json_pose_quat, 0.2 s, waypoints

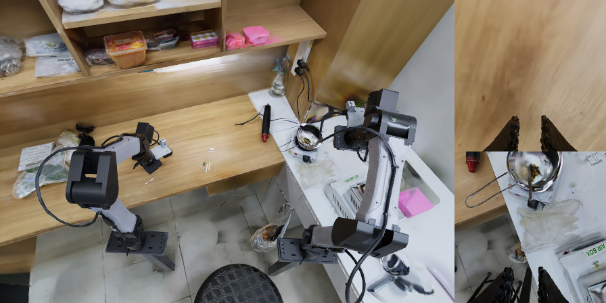R 271 -355 322, 46 1 -89, -2 -100 -3, 20. L 300 310 40, 17 1 -99, -69 -71 -12, 19. Camera -176 -2 917, 55 0 -84, 4 -100 3
{"right": {"position": [0.271, -0.355, 0.322], "rotation": [0.010, -0.971, 0.013, -0.239], "gripper": 0.020}, "left": {"position": [0.300, 0.310, 0.040], "rotation": [0.035, -0.922, 0.377, -0.077], "gripper": 0.019}}

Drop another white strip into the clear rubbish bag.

{"right": {"position": [0.270, -0.354, 0.321], "rotation": [0.009, -0.972, 0.009, -0.236]}, "left": {"position": [0.265, 0.329, 0.041], "rotation": [0.031, -0.922, 0.383, -0.051], "gripper": 0.018}}
